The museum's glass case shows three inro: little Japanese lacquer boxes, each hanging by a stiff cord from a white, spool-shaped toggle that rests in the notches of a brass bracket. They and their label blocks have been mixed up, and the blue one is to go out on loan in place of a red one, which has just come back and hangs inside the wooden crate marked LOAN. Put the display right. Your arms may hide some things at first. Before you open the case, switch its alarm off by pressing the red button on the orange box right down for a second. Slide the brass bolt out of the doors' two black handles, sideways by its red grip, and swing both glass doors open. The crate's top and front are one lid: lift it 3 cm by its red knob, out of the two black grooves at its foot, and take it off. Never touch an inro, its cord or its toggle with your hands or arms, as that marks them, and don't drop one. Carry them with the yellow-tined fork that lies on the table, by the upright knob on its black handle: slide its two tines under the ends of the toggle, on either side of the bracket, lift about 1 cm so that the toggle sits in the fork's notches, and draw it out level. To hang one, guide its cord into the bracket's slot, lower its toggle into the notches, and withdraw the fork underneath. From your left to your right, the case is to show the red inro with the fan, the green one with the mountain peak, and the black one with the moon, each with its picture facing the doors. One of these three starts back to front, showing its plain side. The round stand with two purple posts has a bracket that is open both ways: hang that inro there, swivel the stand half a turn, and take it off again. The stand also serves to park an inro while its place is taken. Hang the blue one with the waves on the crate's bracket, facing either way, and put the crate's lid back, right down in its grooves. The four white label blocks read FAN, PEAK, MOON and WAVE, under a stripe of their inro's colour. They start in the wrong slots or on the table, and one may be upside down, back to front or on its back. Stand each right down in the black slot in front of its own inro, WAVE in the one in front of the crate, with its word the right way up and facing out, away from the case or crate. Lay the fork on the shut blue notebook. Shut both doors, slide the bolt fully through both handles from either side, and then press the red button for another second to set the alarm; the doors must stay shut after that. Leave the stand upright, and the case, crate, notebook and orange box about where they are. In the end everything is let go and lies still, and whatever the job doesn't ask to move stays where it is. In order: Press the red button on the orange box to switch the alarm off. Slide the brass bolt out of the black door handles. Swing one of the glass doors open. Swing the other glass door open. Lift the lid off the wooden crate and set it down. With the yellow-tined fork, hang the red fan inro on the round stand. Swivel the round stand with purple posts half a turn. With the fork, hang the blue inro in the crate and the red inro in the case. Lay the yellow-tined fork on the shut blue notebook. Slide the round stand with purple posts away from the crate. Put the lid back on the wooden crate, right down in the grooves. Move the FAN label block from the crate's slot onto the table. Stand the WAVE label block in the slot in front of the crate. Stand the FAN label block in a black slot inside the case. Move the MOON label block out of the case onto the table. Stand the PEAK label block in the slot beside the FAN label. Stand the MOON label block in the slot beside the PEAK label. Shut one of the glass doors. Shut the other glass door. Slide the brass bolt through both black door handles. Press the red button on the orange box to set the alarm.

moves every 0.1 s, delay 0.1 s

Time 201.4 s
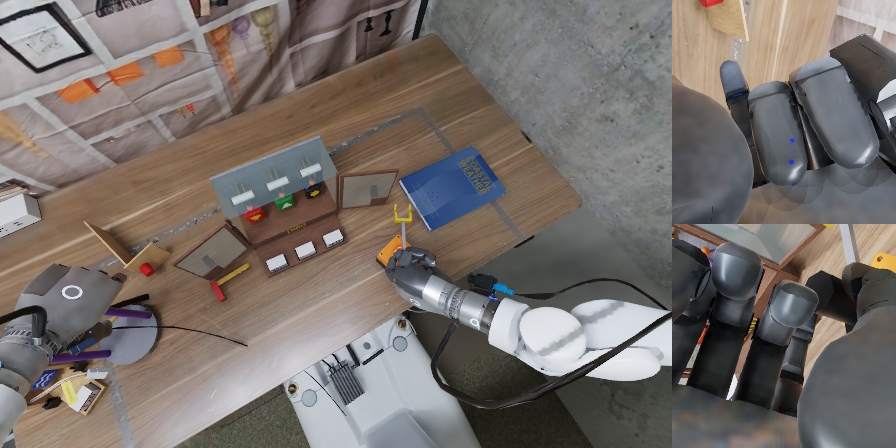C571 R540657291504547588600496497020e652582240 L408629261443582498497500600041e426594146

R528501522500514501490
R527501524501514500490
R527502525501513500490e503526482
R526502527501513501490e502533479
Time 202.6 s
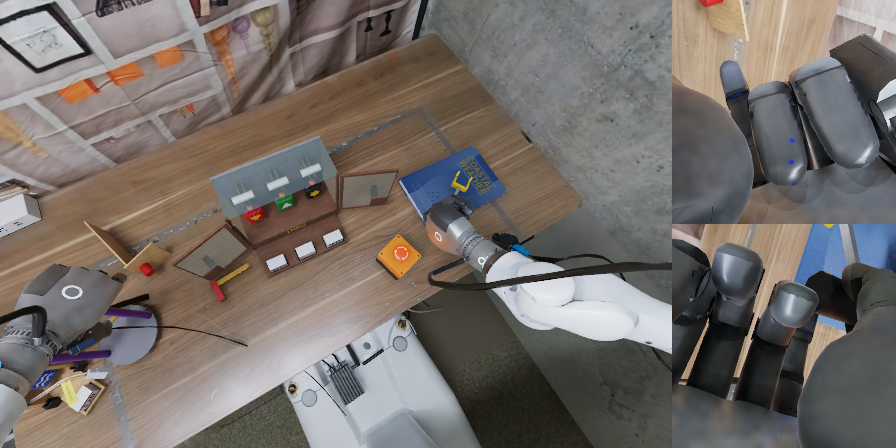C571 R568663319546547576587495451020e652603230 L408629261443582498497500600041e426594146

R510503523501507501490
R513505529501509501490
R517506536501511501490
R510502524501507501490
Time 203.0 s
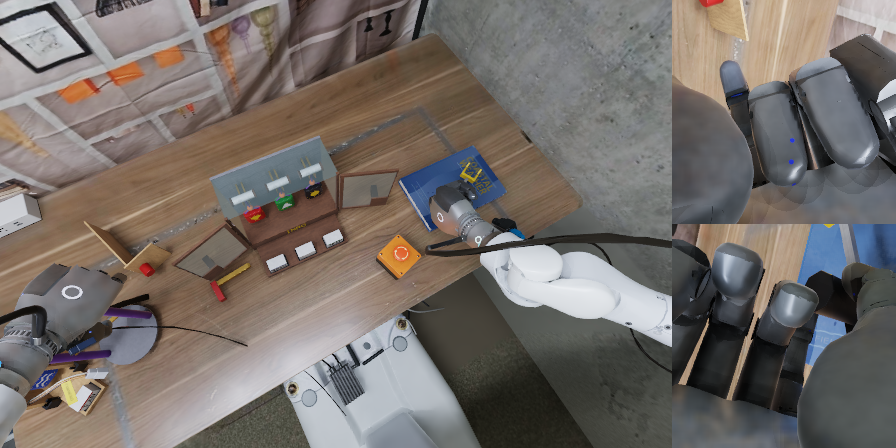C571 R573666328553547570581496442020e648607232 L408629261443582498497500600041e426594146

R508504523501507500490
R509507524501507500490
R510508525501508500490
R506505518501506501490
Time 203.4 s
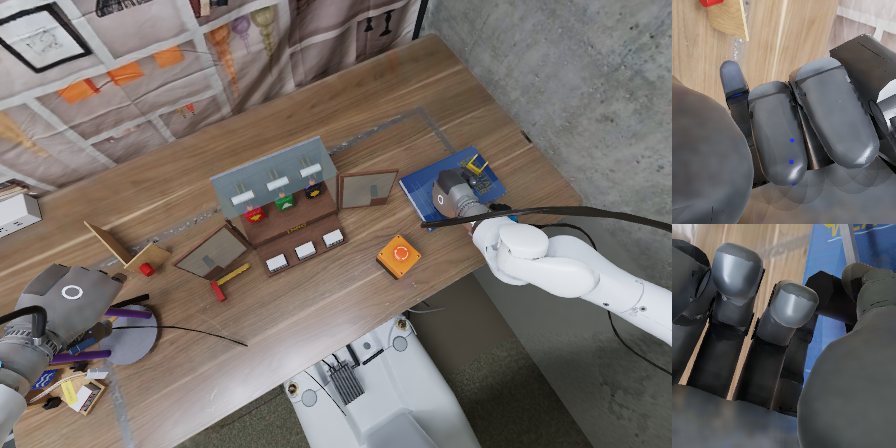C571 R577669337560546565575496434020e644611235 L408629261443582498497500600041e426594146

R502507511
R501509506
R501510504
R500508504
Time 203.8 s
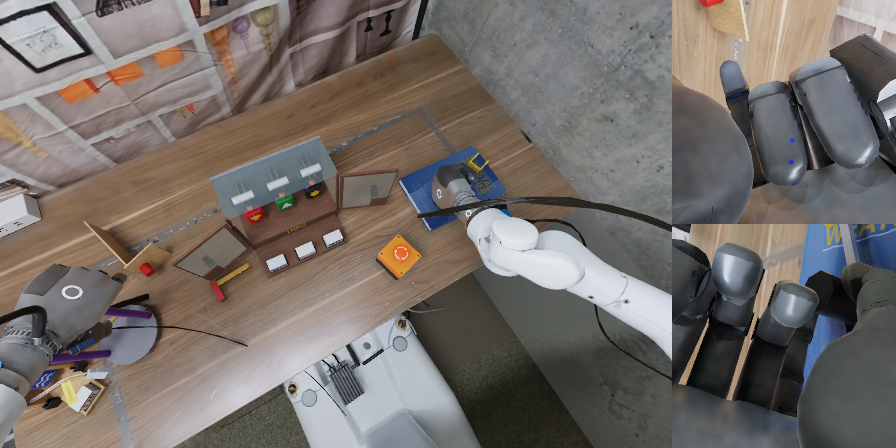C571 R579673340562546563573496431020e641614236 L408629261443582498497500600041e426594146

R500506504
R500503503
R500503503
R500504503
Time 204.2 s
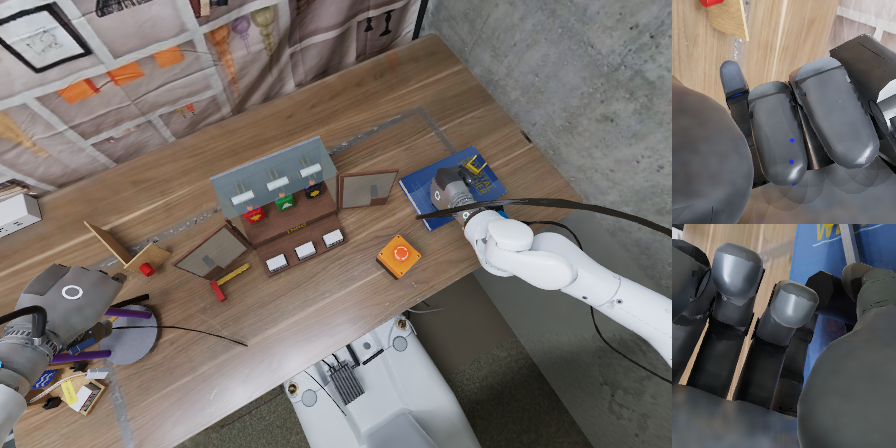C571 R579676340562546563572496431020e640615235 L408629261443582498497500600041e426594146

R500505502
R499502502
R499500502
hold
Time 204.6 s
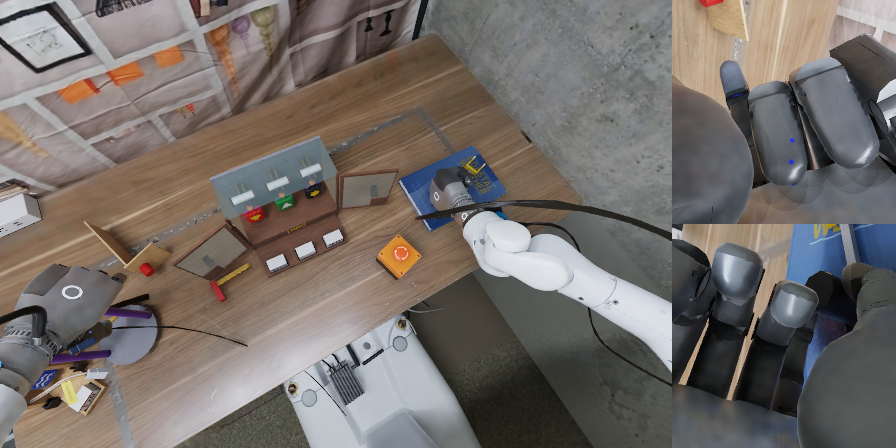C571 R579677341562546563572496431020e640616235 L408629261443582498497500600041e426594146

hold
hold
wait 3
R500496500500500500528
R501493500500500500528
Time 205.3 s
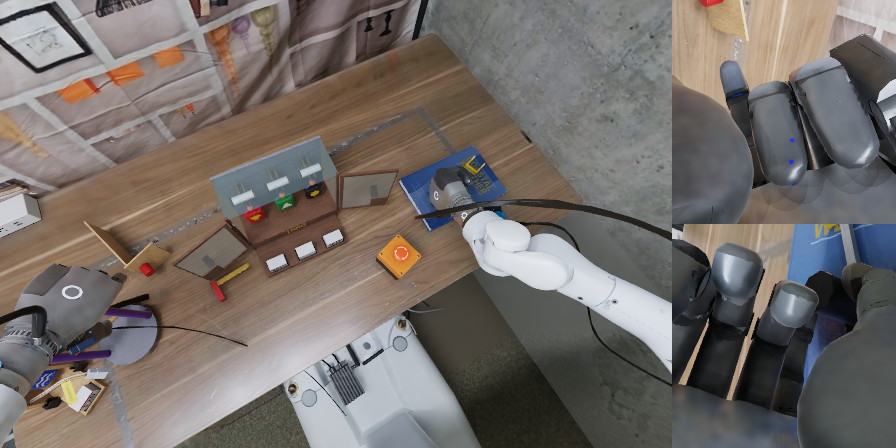C571 R579677341562546563572497431020e640616235 L408629261443582498497500600041e426594146

R501494500500500500520
R501496501
hold
hold
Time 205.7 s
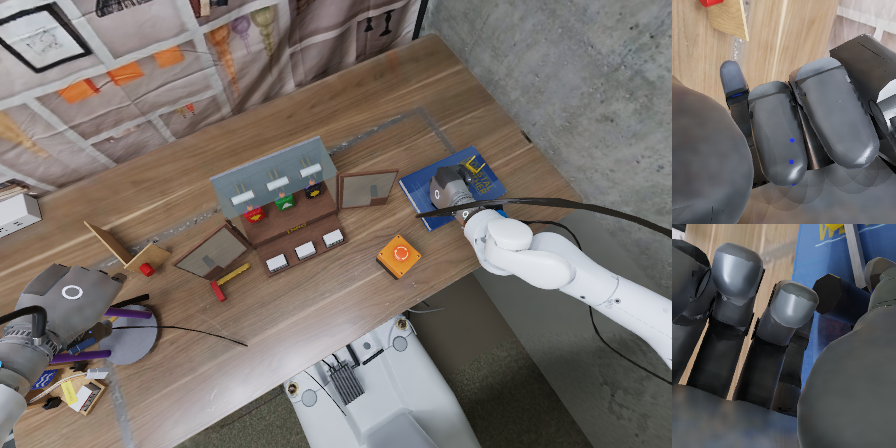C571 R579676341562546563572497431041e640615235 L408629261443582498497500600041e426594145

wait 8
R495492494 L498513493501506503509
R489485488 L496526486502511506509
R486483488 L495530482500510506505
R484481488499496501500 L497530482500510506510
R482478486498493502500 L496530482502511507509
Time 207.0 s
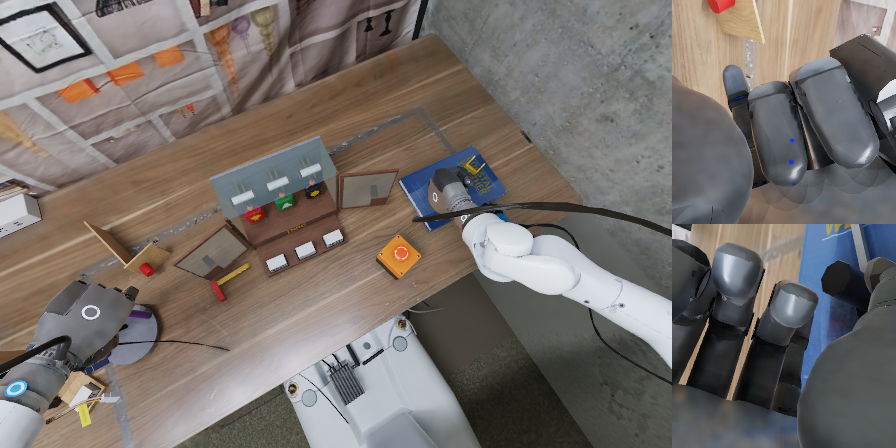C571 R575671337562547563573496431041e641615236 L406638257438578508510498599051e427594138

R485477489499493501500 L497529482501510506505e509509479
R486476489498490501500 L498529481501510506500e511512481
R483474486497487502500 L497529483502511506500
R485474489498488502500 L497527483501509505500
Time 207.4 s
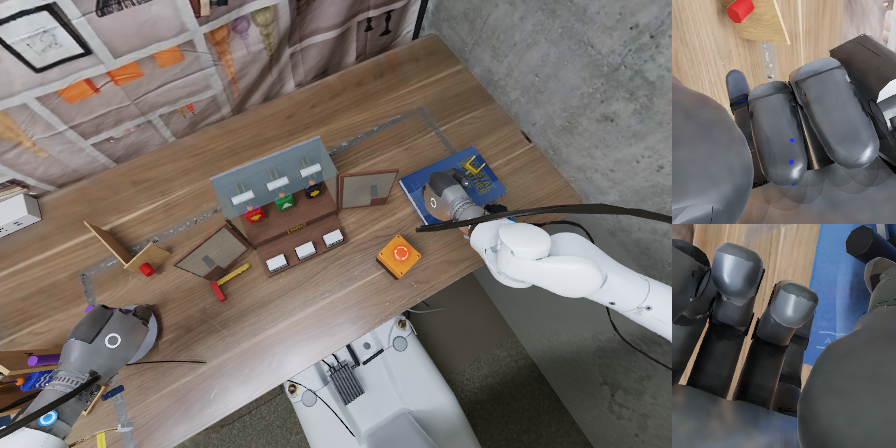C571 R568663331553551568581495441041e644609237 L405649251432570521526497596057e431596130

R486474489498488502500 L498528483501510505500
R484473487497487502500 L494530482502511507500
R486475490498489502500 L496528483501509505500
R486474490498488502500 L497529483501509505500e509506486
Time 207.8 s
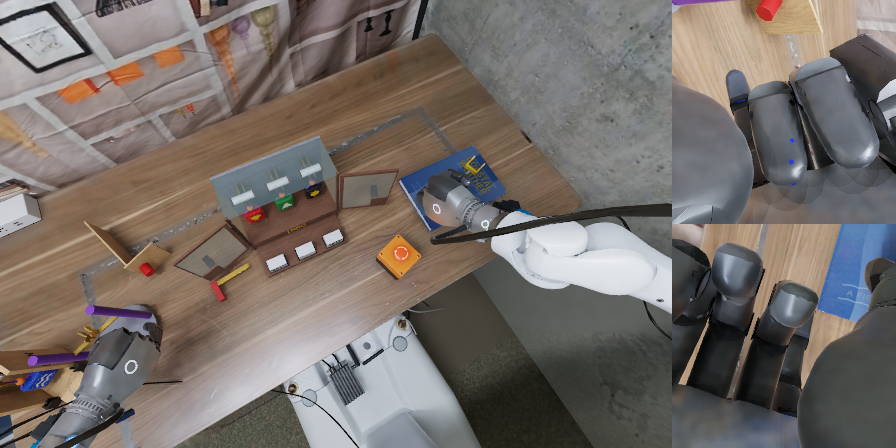C571 R562654325538556573590496456041e649601237 L404661245430564533541498591057e434598123

R483473487497486502500 L494529483503511507500e509506486
R485474490498488502500e501496502 L496528483502510505500
R486473491498489502500e498500503 L496529485501508504500
R483474489497488503500 L494526490501507504500
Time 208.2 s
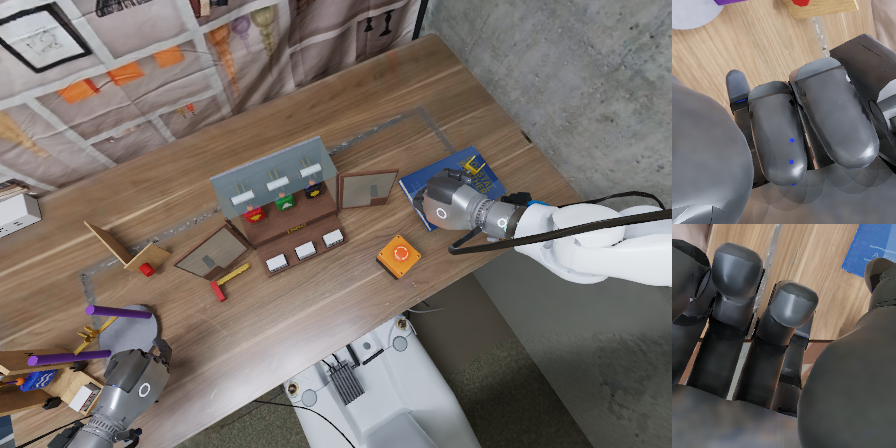C571 R555645320524561576596496473041e650596238 L402671239431556545554499584057e437599118

R484473493498489503500 L495526490500506503500
R493483498499495502500 L498517494500504502500
R495486499499496501500e496504505 L496510500
R493488497499495501500e494506505 L495508504
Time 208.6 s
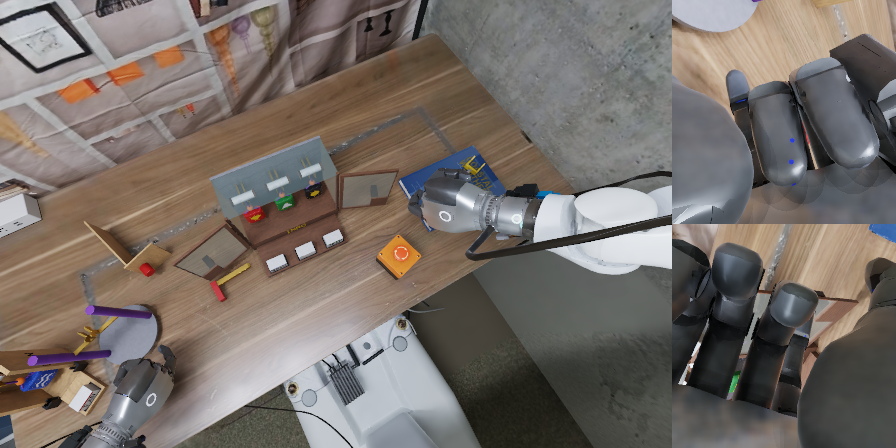C571 R550638316512564576599498486041e650594240 L400679236432554550560501580057e437600118

R491486498499495502500 L495508504
R493489497499495502500 L496507503
R496492498499496501500 L497505503
R497493499499497501500e495505504 L497504503
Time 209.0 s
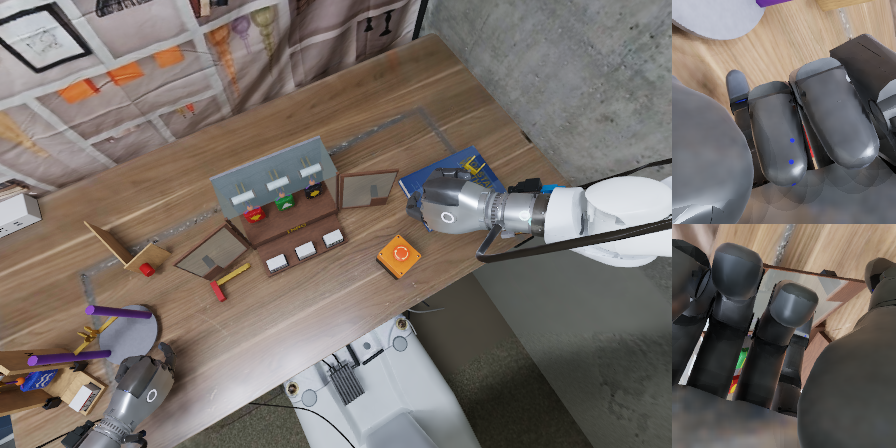C571 R547634313505566575600499493041e649594242 L399682237432553550560501580057e437602120

R497493500e494507505 L497504502
R495492499499498501500 L497504502
R495493498499497501500 L497504502
R497496500 L498502502
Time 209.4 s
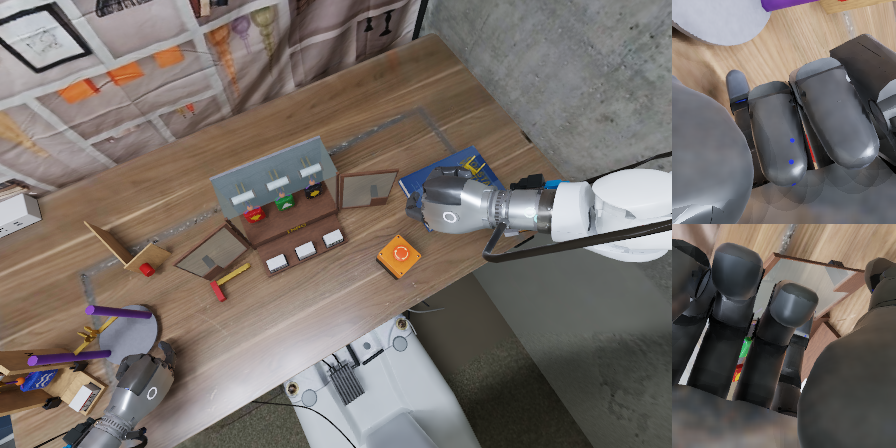C571 R546631312502567575600500497041e648595243 L398684238432553550560501580057e437603121

L498501501
hold
hold
hold
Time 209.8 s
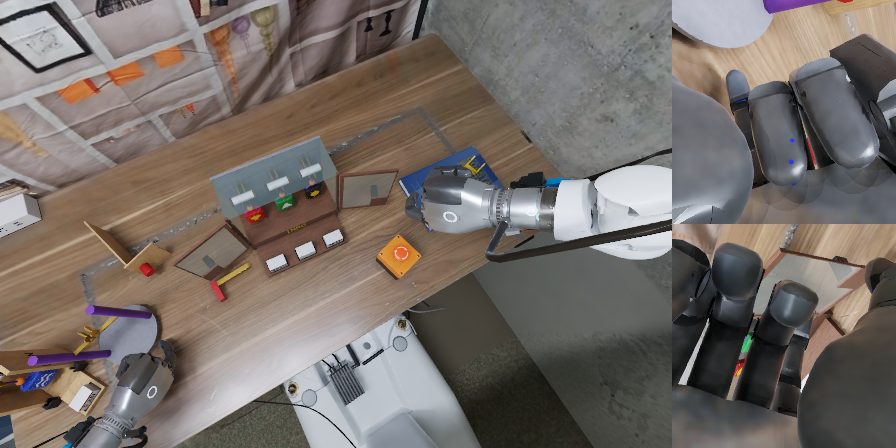C571 R545630312501567574600500498041e647594244 L397684238432553550560501580057e437604122

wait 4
L497504503
L494508506
L493507507
L492505507500499499500
L492502506
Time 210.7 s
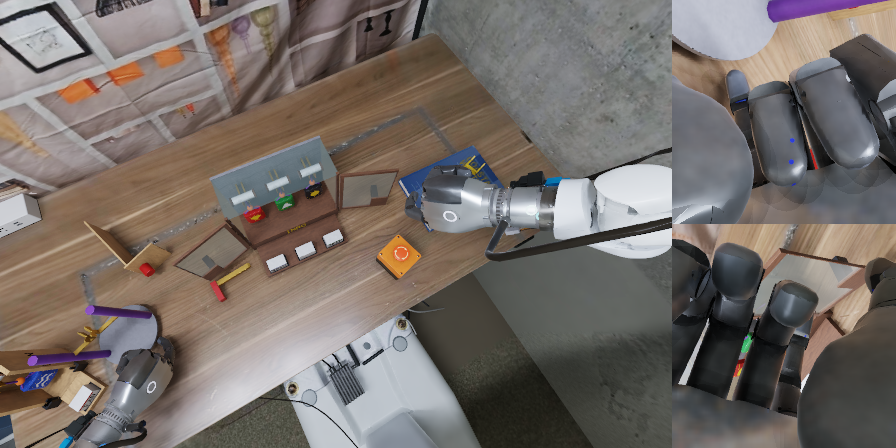C571 R545630312501567574600500498041e647594244 L395686241432553551560500580057e437606125

L492501506
L489500508
L486500510
L484499510
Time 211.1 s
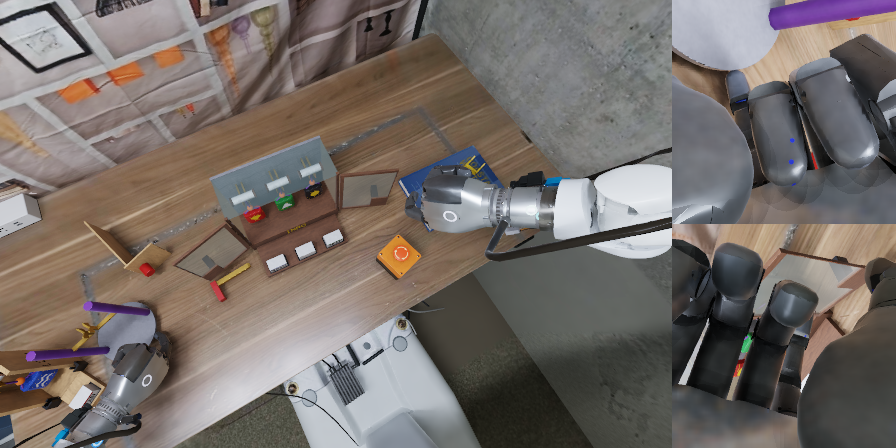C571 R545630312501567574600500498041e647594244 L392687243433554551560500580057e436608129

L483499510
L483499511
L483499511
L483498511
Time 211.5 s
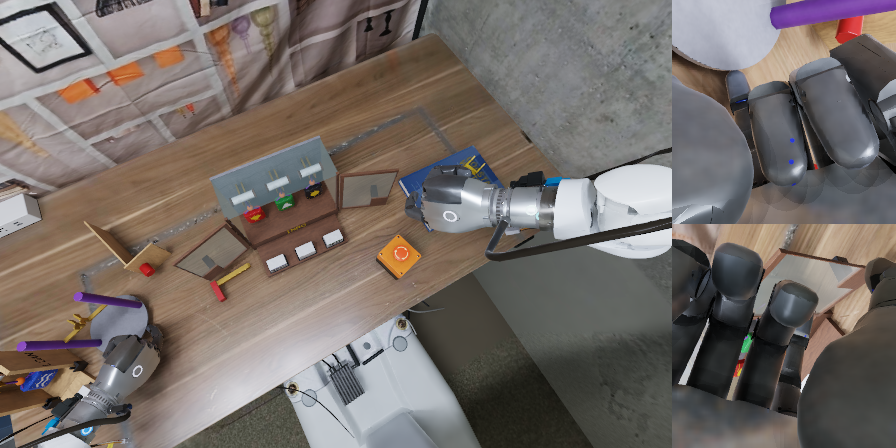C571 R545630312501567574600500498041e647594244 L387687247433554551560500580058e435609136

L483498511
L489498507
L490498506
L490499506
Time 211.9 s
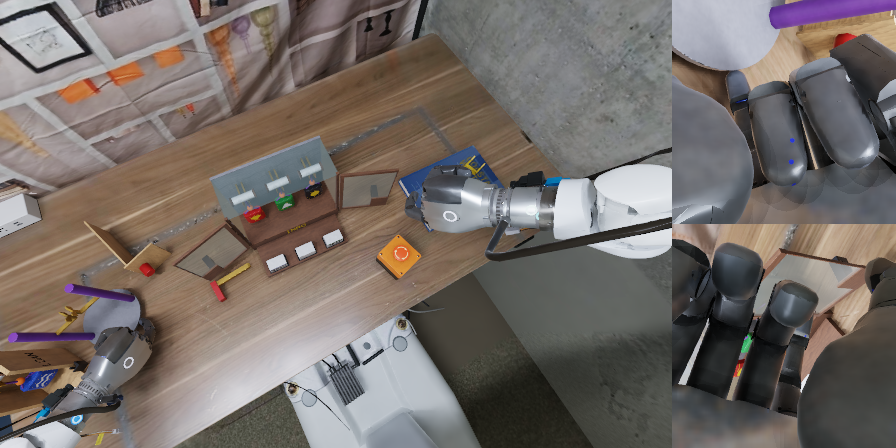C571 R545630312501567574600500498041e647594244 L382687251432554550560500580058e434609141

L489499507
L492499504
L493499503
L493499504e496495506
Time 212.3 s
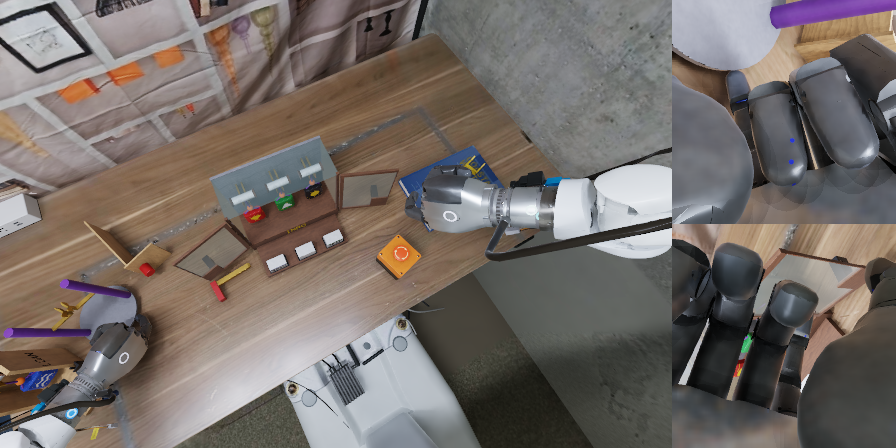C571 R545630312501567574600500498041e647594244 L379687253433554550560500580058e433609145

L491498505e495494508
L491499504
L492499503
L495499502
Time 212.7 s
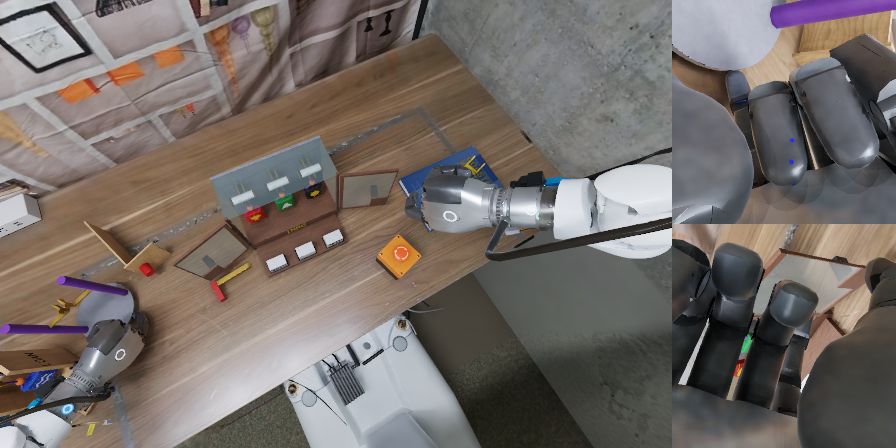C571 R545630312501567574600500498041e647594244 L377687254433554550560500580058e432608148

L497499501
L497499500
L497498500
L498498500
L498499500
L498499500
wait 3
L507495494
L514491488
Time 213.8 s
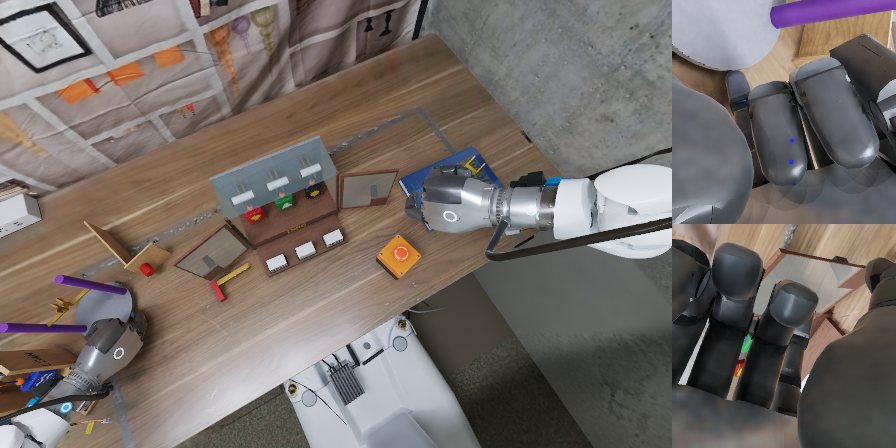C571 R545630312501567574600500498041e647594244 L377687254432554550559500580058e432608148

L521488495501501501500
L526489505501502502500
L526488520502503503487
L522487528503503504487
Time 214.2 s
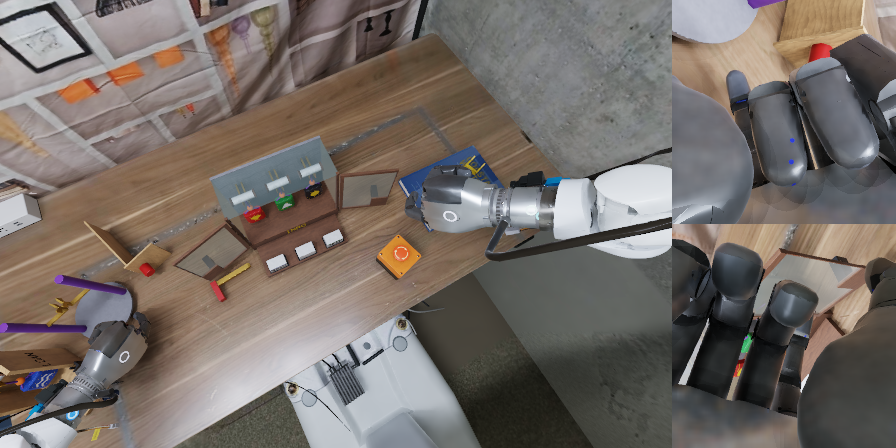C571 R545630312501567574600500498041e647594244 L382681254430550551559501581056e432607141

L519488529503503504494
L519489530503503504500
L518491531503503504500
L518492530504503503500
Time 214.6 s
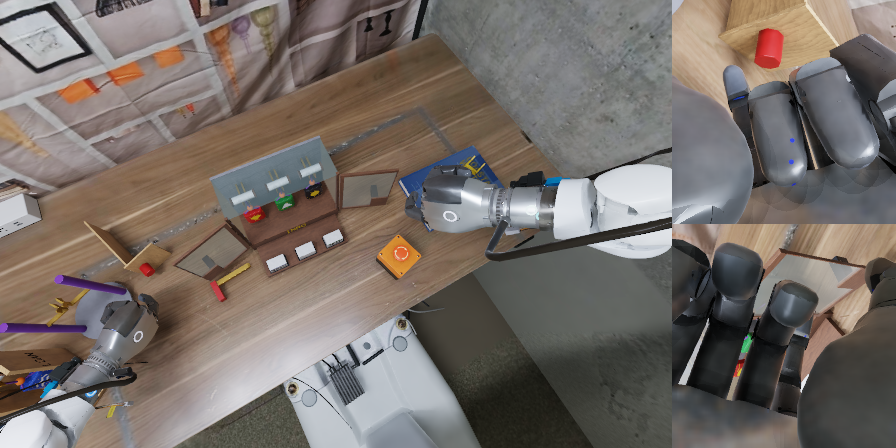C571 R545630312501567574600500498041e647594244 L387676266428543555561502579046e433609143

L514496519502502501500
L511497515502501501500
L509497515
L511498515502501501500e499500507
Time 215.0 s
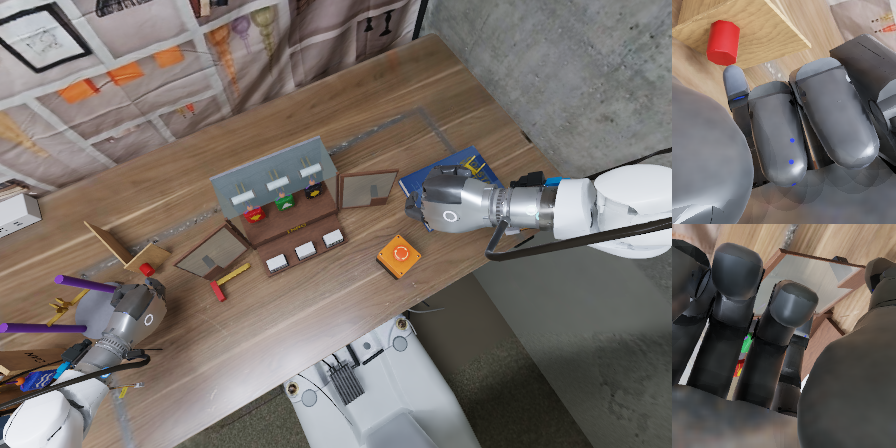C571 R545630312501567574600500498041e647594244 L391673273427538557562501578046e434610147

L509498513
L509500509
L508500508501501500500
L507501507
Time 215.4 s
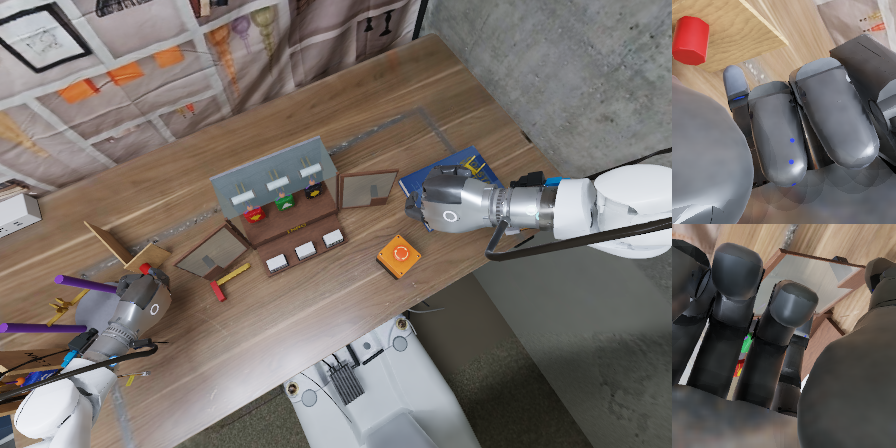C571 R545630312501567574600500498041e647594244 L392671278427536558562501578046e433610149

L508502507
L507501507500501500500
L505501505
L504502502
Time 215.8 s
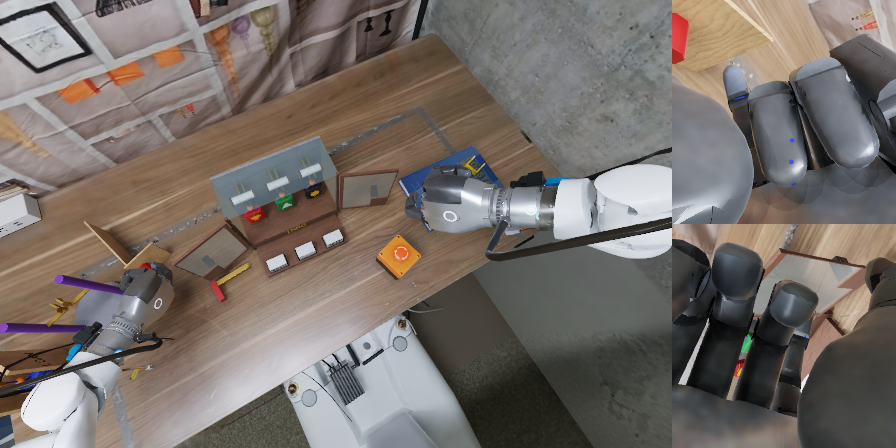C571 R545630312501567574600500498041e647594244 L394670281427534559563500578046e434611151

L504503500
L503504499
L503504499
L504504500
L504504500
L503503500
hold
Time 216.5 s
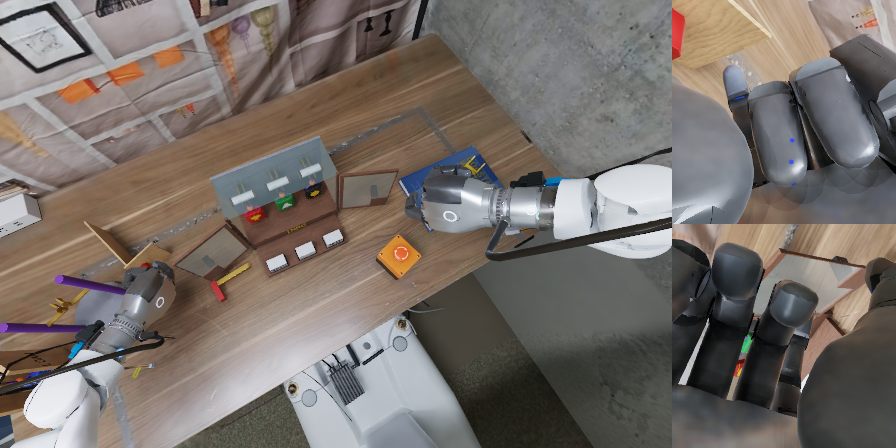C571 R545630312501567574600500498041e647594244 L395671281427535559563500578046e434611152

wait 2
L497509503
L494517505
L495515504
L494511504
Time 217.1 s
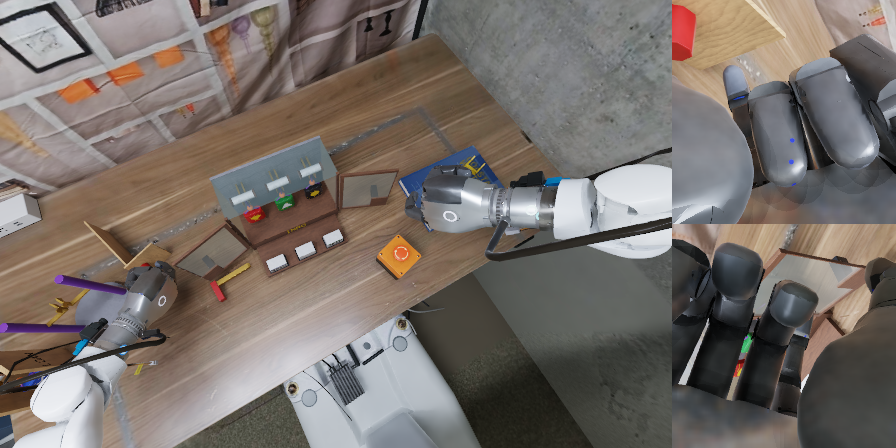C571 R545630312501567574600500498041e647594244 L394675282427535559563501578046e435612154

L492508506
L493506505
L495505504
L495504504
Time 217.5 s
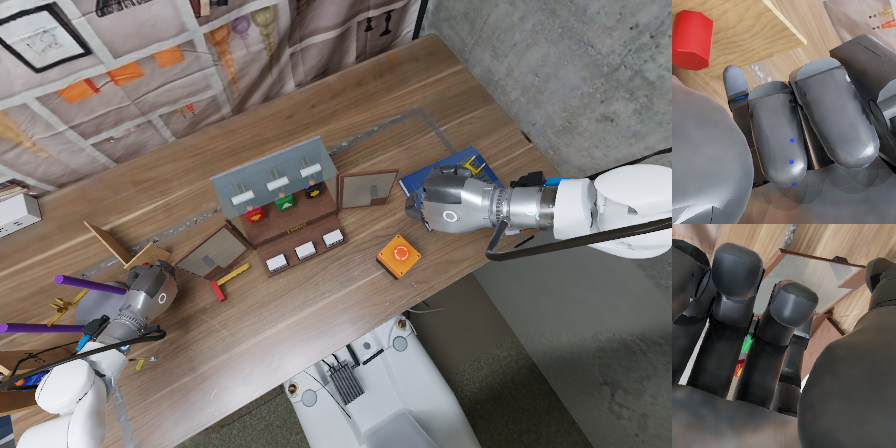C571 R545630312501567574600500498041e647594244 L391678284427535559563501578046e435613158

L495505504
L495505504
L498504502501500500488
L500502501501500500488
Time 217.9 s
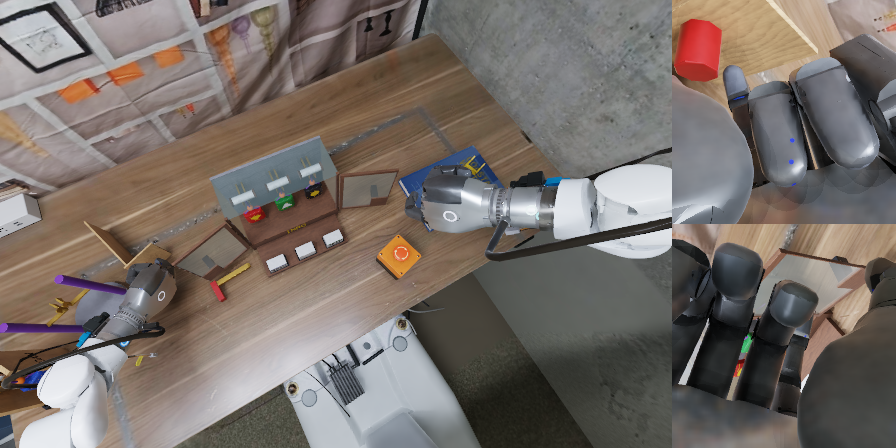C571 R545630312501567574600500498041e647594244 L390680286427535559563500578043e436614161

L501503500500500500486
L502505500500500500492
L502503500500500500473
L501501500500500500477
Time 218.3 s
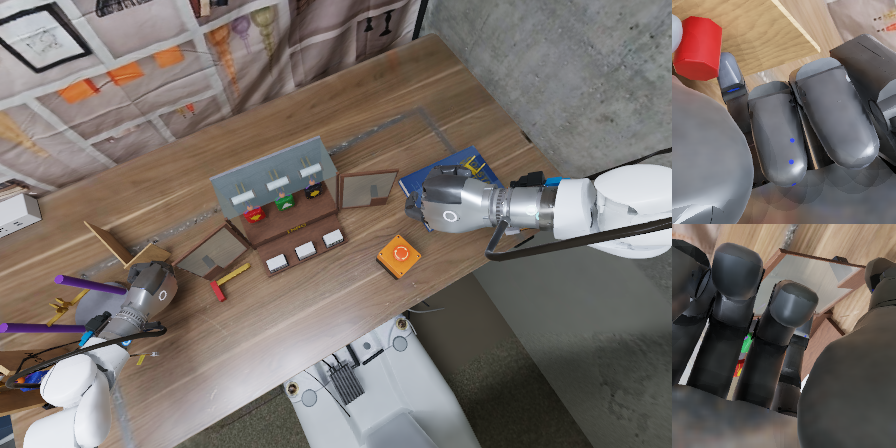C571 R545630312501567574600500498041e647594244 L390681286427535559563500578022e436614161

L500501499500500500483
L500501499500500500483
L500501499500500500483
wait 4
L500486500
L500470500
L502451505506497496490
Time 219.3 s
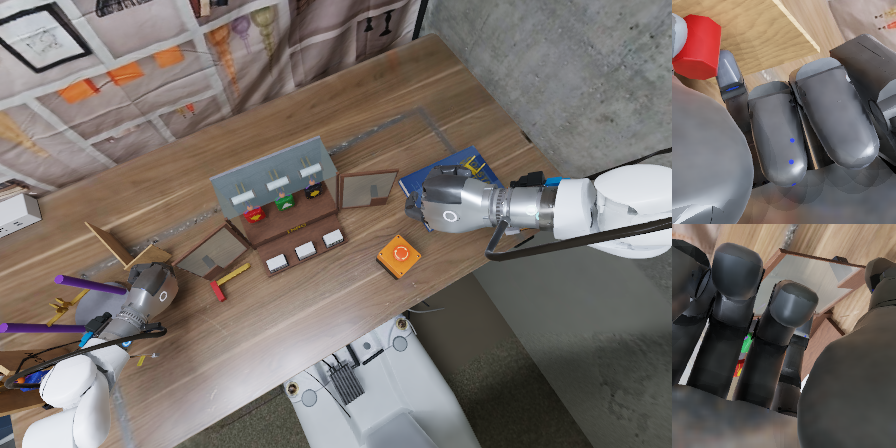C571 R545630312501567574600500498041e647594244 L391680285427536559563501578020e436614160

L504439511513493492490
L505439508515492489490
L504441502514492488490
L502441496513492488490
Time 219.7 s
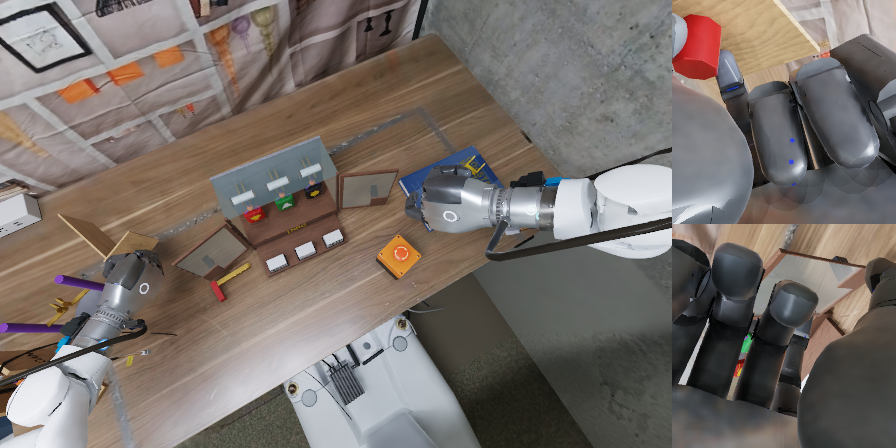C571 R545630312501567574600500498041e647594244 L393659287427537557554481582020e435612153

L502440493513492488490e497494476
L502443487512493487490e498492473
L502445483511493487490
L501448478510493486490
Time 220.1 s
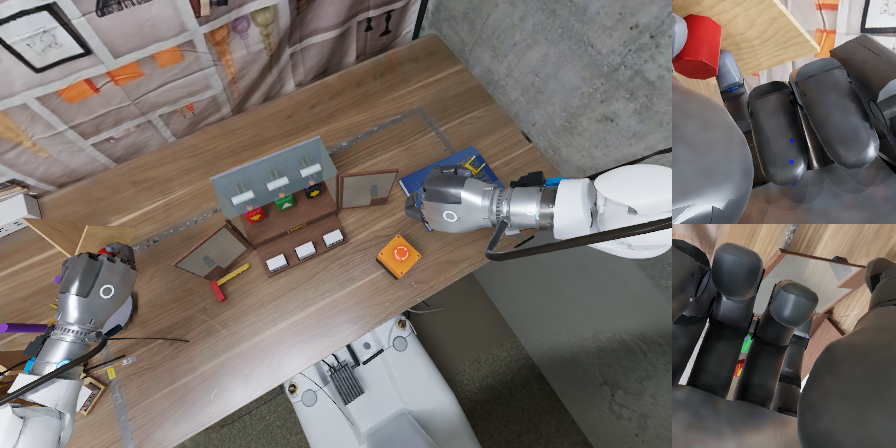C571 R545630312501567574600500498041e647594244 L395639284429542556539458582020e435611143

L501449474510493485490
L499452469509493485490
L498455466509493485490
L497459462508493484490
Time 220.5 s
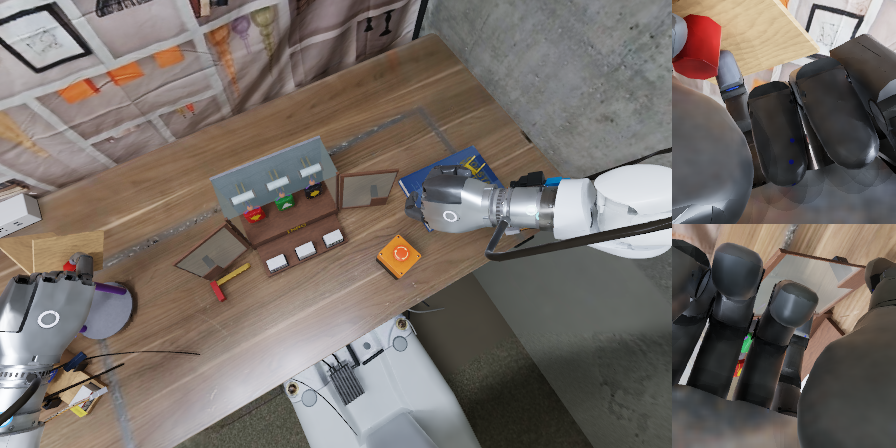C571 R545630312501567574600500498041e647594244 L396621273435552555519441578020e438611132

L497462460507494484490e512498469
L495468461505494486490e511498472
L493473464503494487490
L495480471503495489490
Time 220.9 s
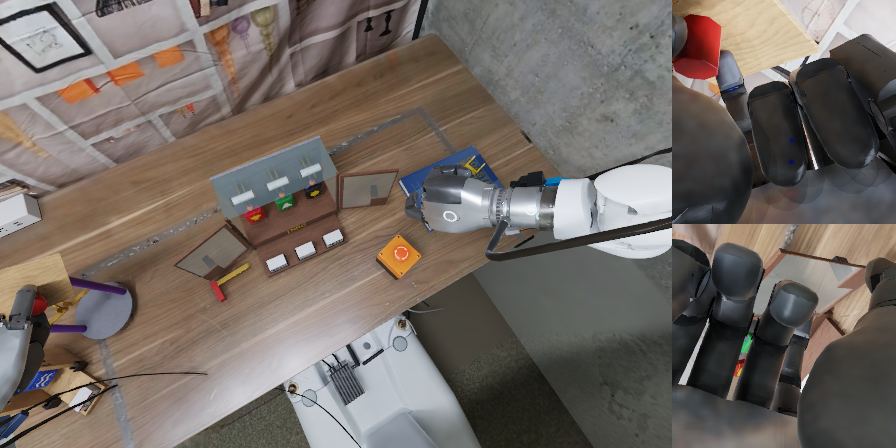C571 R545630312501567574600500498041e647594244 L396609258444562555498433574020e442611121

L494482471503495489490
L495483467502495487490
L494485472501495490490
L492487471501494489490
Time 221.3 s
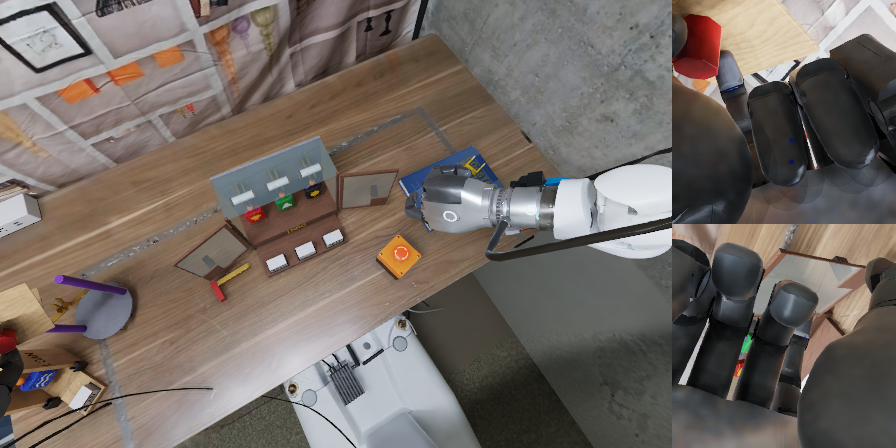C571 R545630312501567574600500498042e647594244 L395604247452570553481433572020e447612115

L493490467501494486490
L492492475501495491490
L490495475500494490490
L491498470499493484490
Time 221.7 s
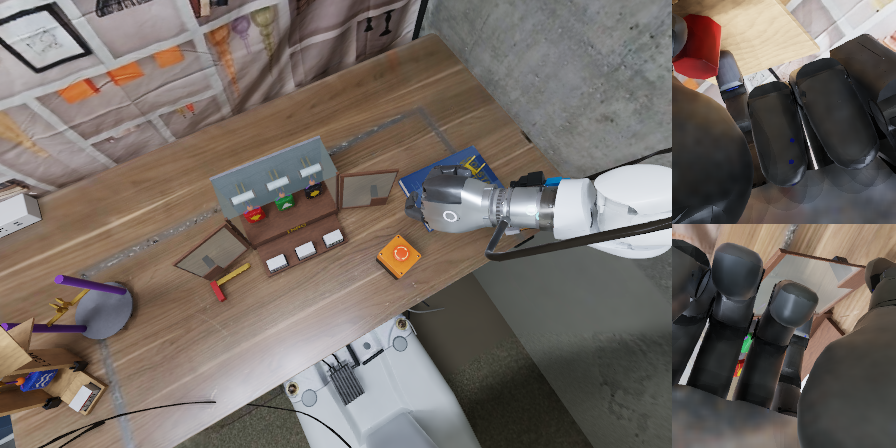C571 R545630312501567574600500498042e647594244 L393602236461578550465438570020e451613110

L486503466498491483490
L485506468498491484490
L484511473497490484490
L483515476496490483490
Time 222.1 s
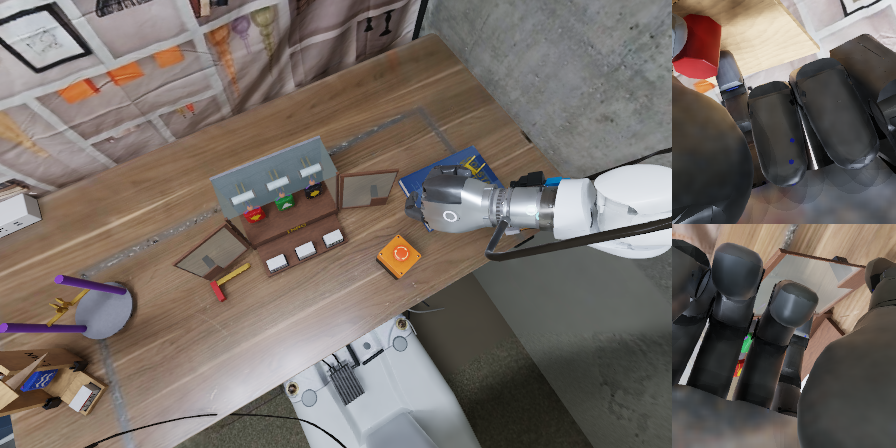C571 R545630312501567574600500498042e647594244 L389605224476587544444451567020e454612106

L482520481496490483490
L481524484495489484490
L481528490494489485490
L483531496494490486490
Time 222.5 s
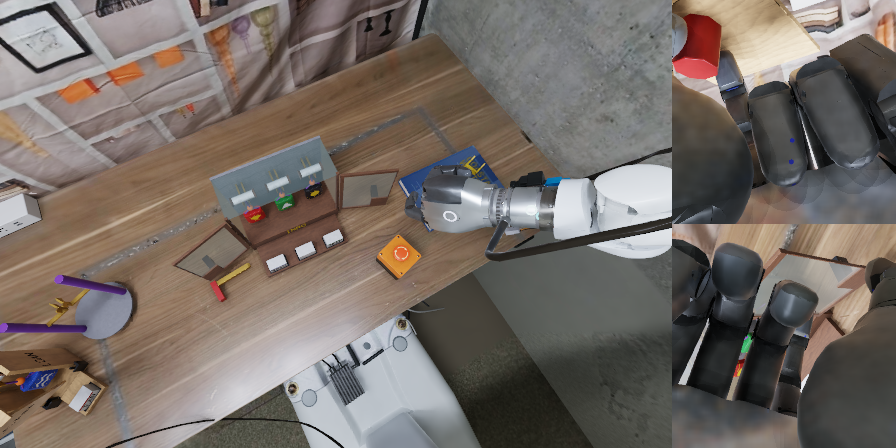C571 R545630312501567574600500498042e647594244 L382614217492593535425471560020e455612105

L489520499497494490490
L489520503497494491490
L485525505495492490490
L487525506495493491490
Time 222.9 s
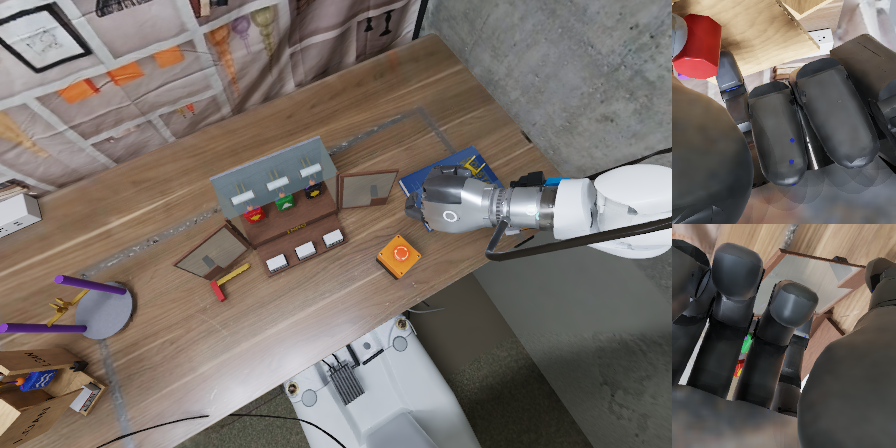C571 R545630312501567574600500498042e647594244 L377624216503596529416487553020e452611107

L483521509496494493490
L477518512497495494490
L483511508498497496490
L484504509
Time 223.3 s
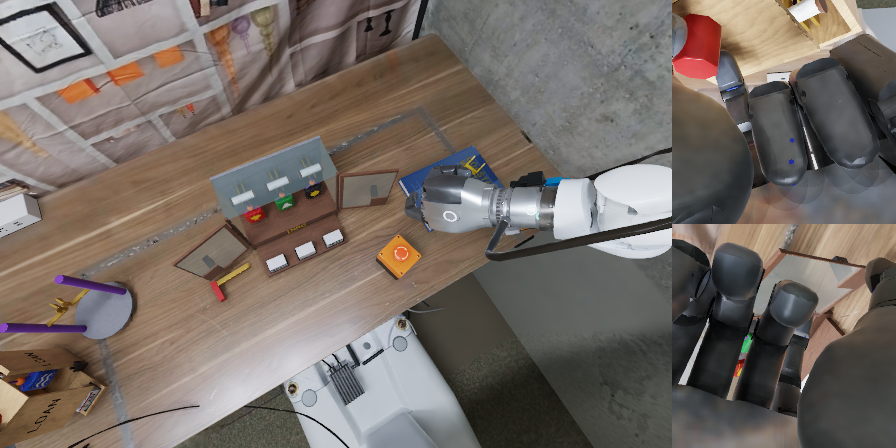C571 R545630312501567574600500498042e647594244 L370633219510597523411498546020e446609112

L481499511
L480498511
L488498507
L491499506
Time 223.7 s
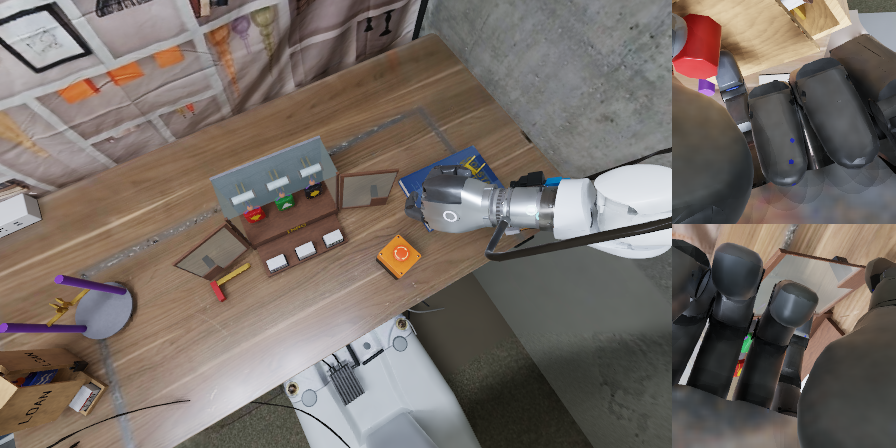C571 R545630312501567574600500498042e647594244 L364634222511597523411499546020e442607117

L490498507
L489497507
L491497506
L492497505
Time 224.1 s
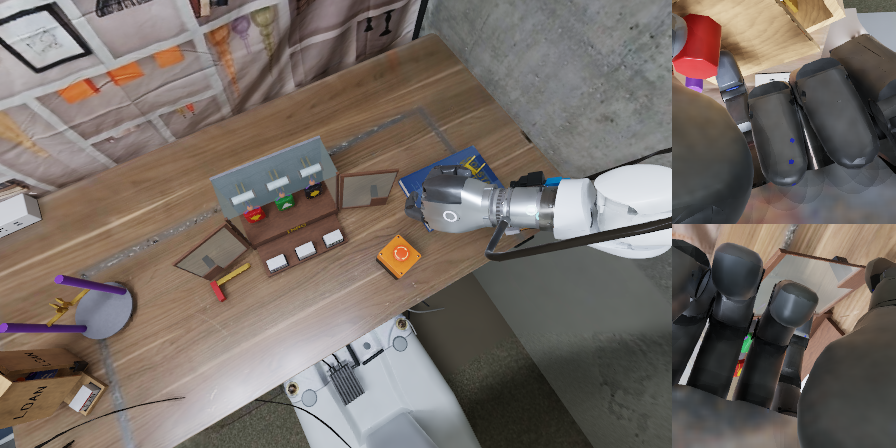C571 R545630312501567574600500498042e647594244 L360634224511597523411499546020e439605120

L493497505
L493497505
L493497505
L496497503
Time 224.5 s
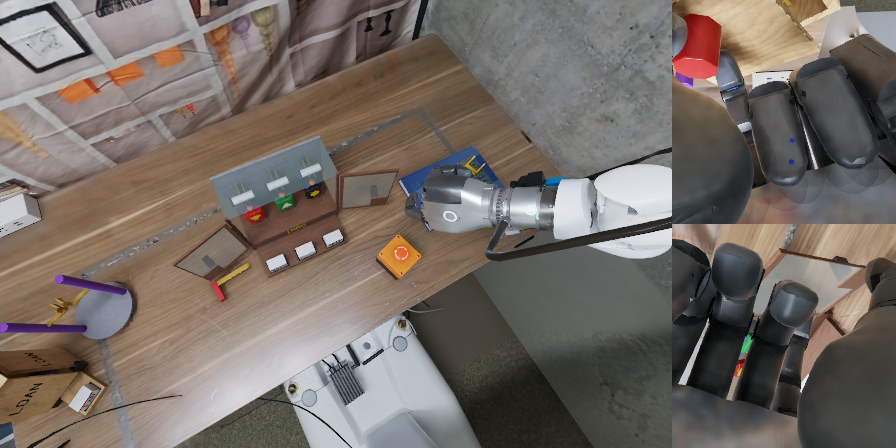C571 R545630312501567574600500498042e647594244 L358635225511597523411500546020e438605122

L498496502
L499496502
L499496502
L499497502
L499497501
L500497501
